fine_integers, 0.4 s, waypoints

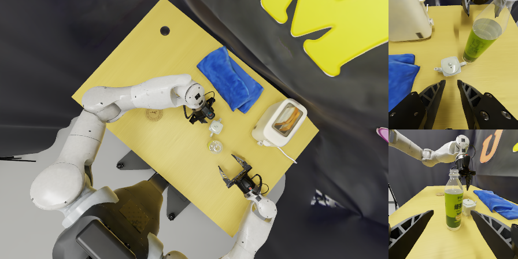R 365 -179 123, 14 98 -16, 99 -14 0, 82. L 468 26 125, -2 -48 -88, -100 5 0, 27. Camera 351 11 905, 4 4 -100, 66 -75 0
36518,-17886,12292,-14382,-12451,-12294,8240,46764,2583,12465,18917,-19863,4841,2659

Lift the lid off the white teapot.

37729,-13862,11219,-14187,-12558,-12139,8240,47195,-673,10962,18730,-20117,4701,2644
